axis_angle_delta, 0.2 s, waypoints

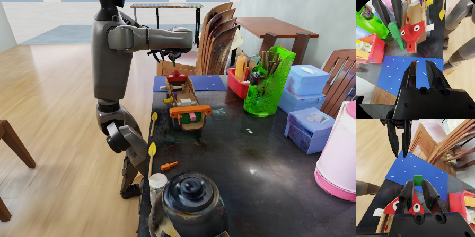R 272 105 188, 22 74 -63, 95 -3 31, 16. L 239 195 155, 12 -75 -65, -91 18 -38, 18. Camera -124 -886 519, 33 78 -54, 92 -39 0

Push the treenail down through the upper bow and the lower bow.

right position: 0.7 -0.1 0.3; rotation: -0.55 0.66 -0.51 11.7; gripper: 0.0
left position: 0.0 0.0 0.0; rotation: 0.58 -0.54 0.61 0.1; gripper: 1.7
